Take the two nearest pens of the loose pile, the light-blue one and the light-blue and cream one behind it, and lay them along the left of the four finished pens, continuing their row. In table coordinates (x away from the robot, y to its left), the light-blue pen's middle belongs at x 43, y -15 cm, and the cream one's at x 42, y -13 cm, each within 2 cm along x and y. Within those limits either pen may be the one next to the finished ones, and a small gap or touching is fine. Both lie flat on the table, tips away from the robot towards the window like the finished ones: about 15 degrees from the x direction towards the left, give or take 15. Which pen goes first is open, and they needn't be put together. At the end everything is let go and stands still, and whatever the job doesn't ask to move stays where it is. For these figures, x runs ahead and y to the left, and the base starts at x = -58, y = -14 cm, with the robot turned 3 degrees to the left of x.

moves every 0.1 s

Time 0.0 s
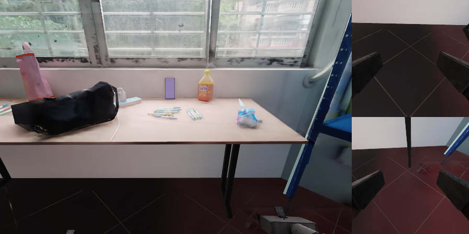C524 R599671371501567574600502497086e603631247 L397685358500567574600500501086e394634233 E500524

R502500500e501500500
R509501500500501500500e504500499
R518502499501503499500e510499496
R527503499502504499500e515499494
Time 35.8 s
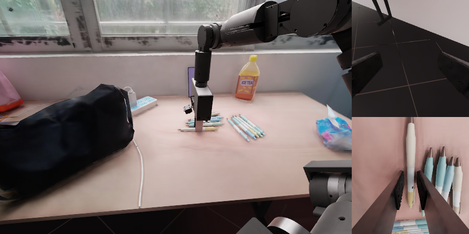C531 R522593377501600500496500600019e553500320 L346689279457567560582500558086e414638175 E465532

R500504500
R500502500
hold
hold
hold
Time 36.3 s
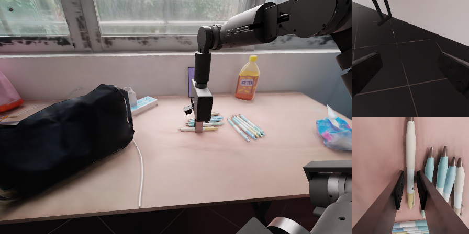C531 R522594377501600500496500600019e553500320 L346689279457567560582500558086e414638175 E465532

R500501499500499500489
R500500500500499500489
R500500500
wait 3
R500490500
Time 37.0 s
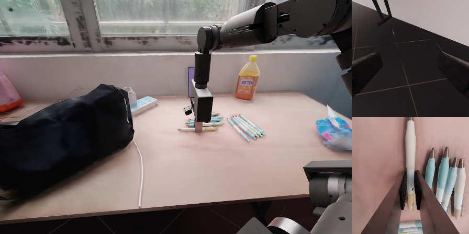C531 R521594377501600499495501600011e553500320 L346689279457567560582500558086e414638175 E465532

R500480500
R506482500500507500500
R512488500500514500500
R514492500501516500500
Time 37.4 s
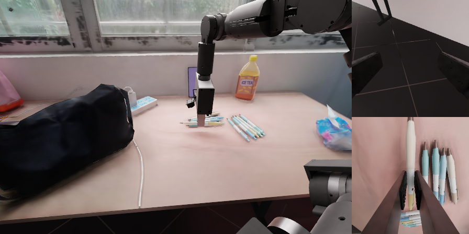C531 R524587377501600499508500600011e554499318 L346689279457567560582500558086e414638175 E465532

R513495499500517500500
R513497499500517500500
R513498499500517500500
R513498499500517500500
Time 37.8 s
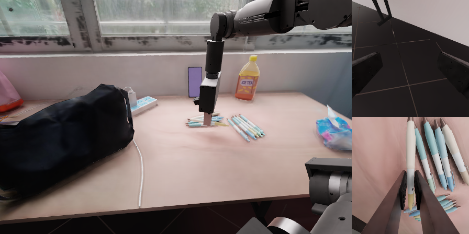C531 R530586376501600499534501594011e556497316 L346689279457567560582500558086e414638175 E465532

R514498500500516500500
R514499500500516500500
R513499499500517500500
R513499499500517500500
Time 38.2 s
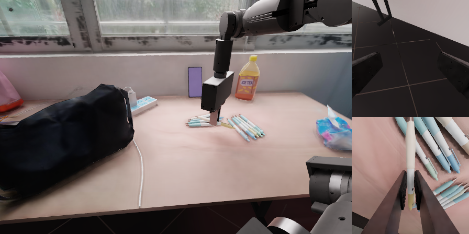C531 R536586376501600499557500582011e557496314 L346689279457567560582500558086e414638175 E465532

R513500499500517500500
R513500500500516500500
R513500500500516500500
R513500499500516500500
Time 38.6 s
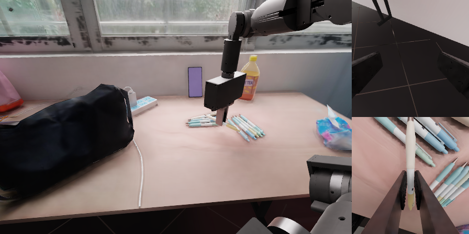C531 R542586376501600499576500565011e558496312 L346689279457567560582500558086e414638175 E465532

R512500499500515500500
R507501500500510500500
R507501500500508500500
R508501500500510500500
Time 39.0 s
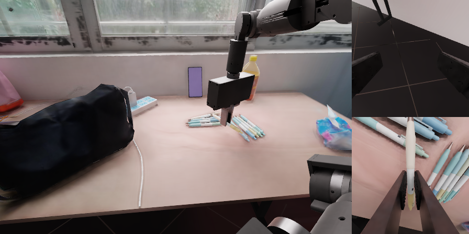C531 R546586376500600499586500551011e558495311 L346689279457567560582500558086e414638175 E465532

R508501500501511500500
R505501499500506500500
R505500499500505500500
R506501500500508500500
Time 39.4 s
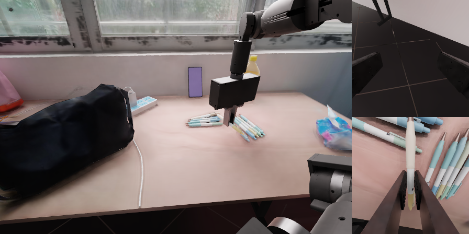C531 R548586375500600499591500541011e559495311 L346689279457567560582500558086e414638175 E465532

R506501500500508500500
R505501500500507500500
R504501500500505500500
R503502500500504500500
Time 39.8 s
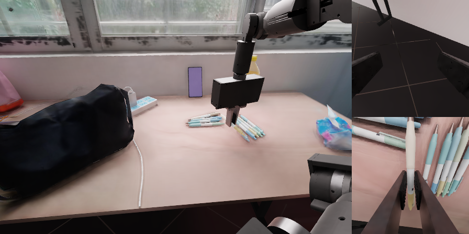C531 R550587375500600499595500532011e559495310 L346689279457567560582500558086e414638175 E465532

R503502500500504500500
R503502500500504500500
R503502500500504500500
R503502499500503500500
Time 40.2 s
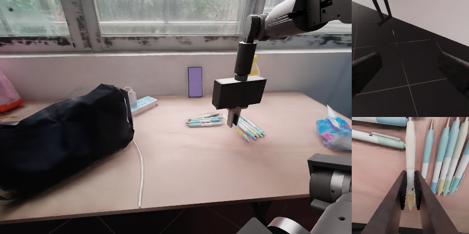C531 R552588375500600499596500527011e559495310 L346689279457567560582500558086e414638175 E465532

R503501499500503500500
R502501500500503500500
R502502500500503500500
R502502500500503500500
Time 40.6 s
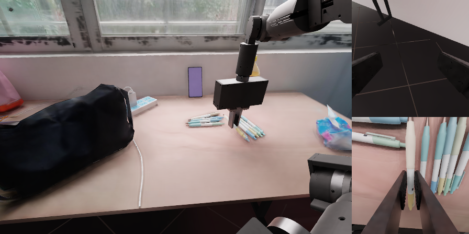C531 R552588375500600499597500522011e559495310 L346689279457567560582500558086e414638175 E465532

R502501500500503500500
R501502500
R500503500
R500503500
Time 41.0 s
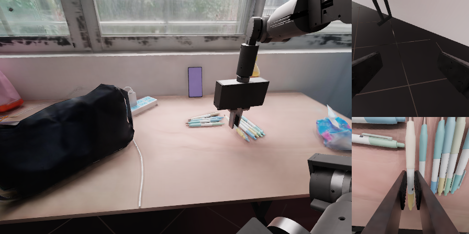C531 R553589375500600499598500520011e559495310 L346689279457567560582500558086e414638175 E465532

R500503500
hold
hold
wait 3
R500502500501502500500
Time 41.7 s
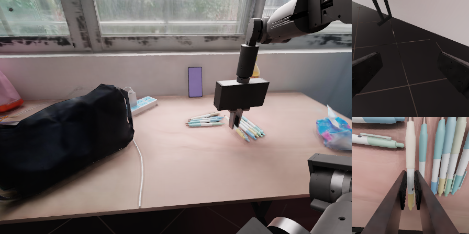C531 R553590375500600499598500519011e558495310 L346689279457567560582500558086e414638175 E465532

R499503499501505500500
R499502500500503500500
R500502500
R500503500
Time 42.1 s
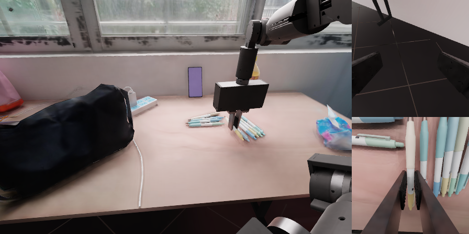C531 R553590375500600500599500516011e558495310 L346689279457567560582500558086e414638175 E465532

R500503500
R500503500
R500503500
R500503500
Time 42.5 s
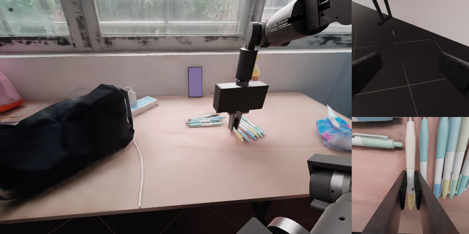C531 R553592375500600500599500516011e558495310 L346689279457567560582500558086e414638175 E465532

R500503500
R500503500
R500503500
R500503500
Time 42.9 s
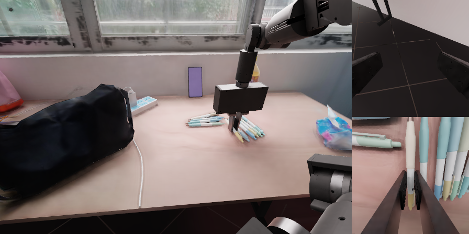C531 R553593375500600500599500516011e557495311 L346689279457567560582500558086e414638175 E465532

R500502500
R500501500
R500502500
R500502500500500500504
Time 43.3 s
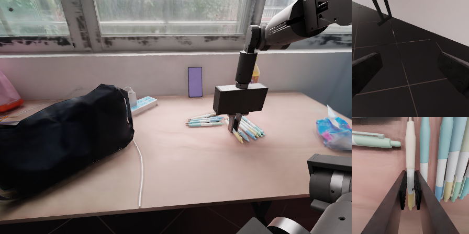C531 R553593375500600500599500516011e557495311 L346689279457567560582500558086e414638175 E465532

hold
hold
hold
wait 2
R500490500
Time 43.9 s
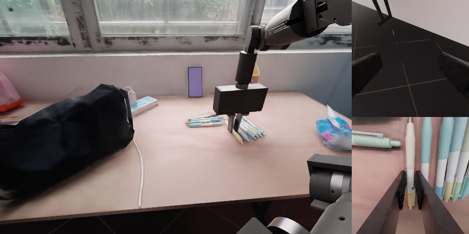C531 R553593375500600500599500516014e558495310 L346689279457567560582500558086e414638175 E465532

R500481500
R500468500
R501458499
R501456498500500500540
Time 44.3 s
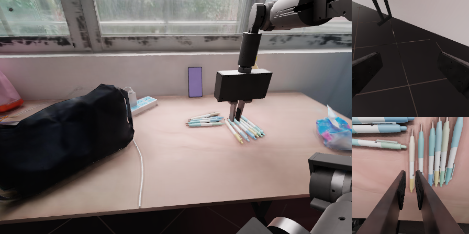C531 R552579375500600499599500516025e559494308 L346689279457567560582500558086e414638175 E465532

R500457498500500499540
R500468498500500499540
R501479498500500500532
R501490499500500500514
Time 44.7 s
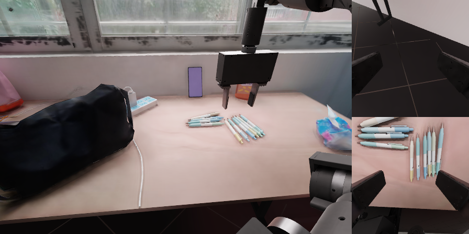C531 R552567374501600500599500516084e560494307 L346689279457567560582500558086e414638175 E465532

R500498500
hold
hold
hold
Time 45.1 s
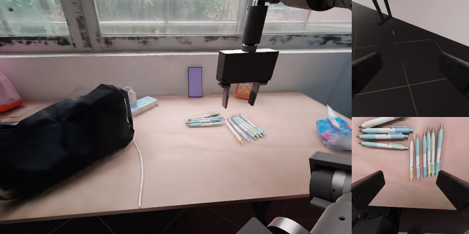C531 R552566374500600500599500516085e560494307 L346689279457567560582500558086e414638175 E465532

hold
hold
hold
hold
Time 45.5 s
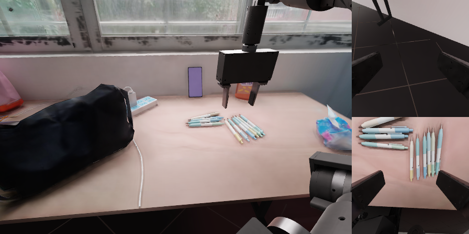C531 R552566374500600500599500516085e560494307 L346689279457567560582500558086e414638175 E465532

hold
hold
hold
hold
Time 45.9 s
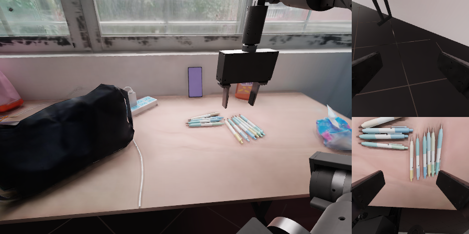C531 R552566374500600500599500516085e560494307 L346689279457567560582500558086e414638175 E465532

done
